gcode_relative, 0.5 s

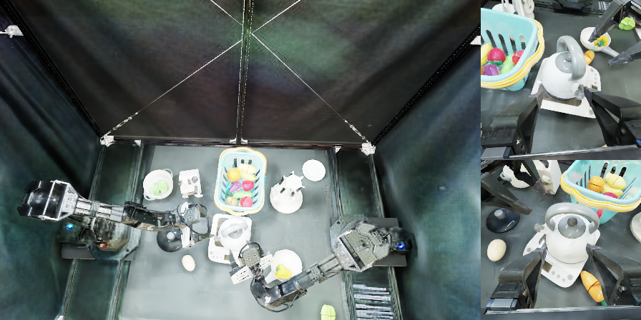R -53 -12 134, 76 43 -50, 48 -88 -2, 60. L 19 95 133, 7 -85 -53, -98 -14 10, 60. Camera -219 23 1235, 42 -3 -91, 2 -100 4

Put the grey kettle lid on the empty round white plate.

T1 G91 G1 X12.9 Y3.4 Z-4.9 A2.3 B-6.7 C-6.6 S29.9
